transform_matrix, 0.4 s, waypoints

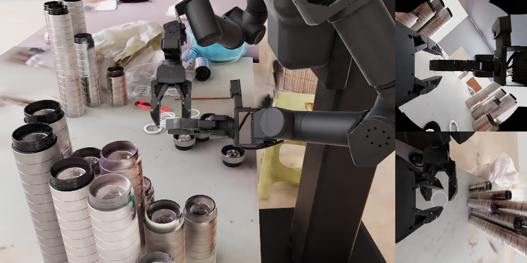R 290 45 160, 3 64 -76, 100 -4 0, 57. L 292 46 157, 100 -5 0, -4 -76 -64, 71. Camera 255 939 695, -4 -85 -53, -100 4 1
right matrix: 0.032 0.999 0.031 0.290 0.763 -0.045 0.645 0.045 0.645 0.003 -0.764 0.160; gripper: 0.057
left matrix: -0.035 -0.035 0.999 0.292 -0.642 -0.765 -0.049 0.046 0.766 -0.643 0.004 0.157; gripper: 0.071

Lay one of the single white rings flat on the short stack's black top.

right matrix: 0.030 0.999 0.035 0.291 0.763 -0.045 0.645 0.045 0.646 0.007 -0.763 0.160; gripper: 0.050
left matrix: -0.035 -0.035 0.999 0.292 -0.643 -0.765 -0.049 0.045 0.765 -0.644 0.004 0.157; gripper: 0.050
